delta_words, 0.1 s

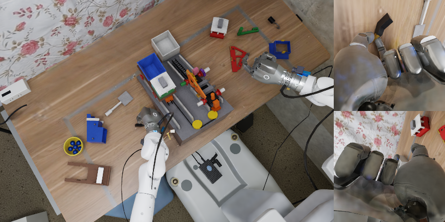R 343 991 465, -11 40 91, 93 37 -5, 35, tips -63 -139 237, -59 -182 237, -29 -143 139, -8 -143 134, 11 -149 126. L -86 1198 235, -49 87 -8, -12 2 99, 4, tips -57 160 215, -58 173 217, -33 153 124, -12 156 120, 8 161 112. Camera 1205, 0 97 24, 100 0 0

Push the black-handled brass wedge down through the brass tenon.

R right 0 tipaway 0 open 2t500500500i500501500 L right 1 down 3 tipaway 0 close 4m500500500
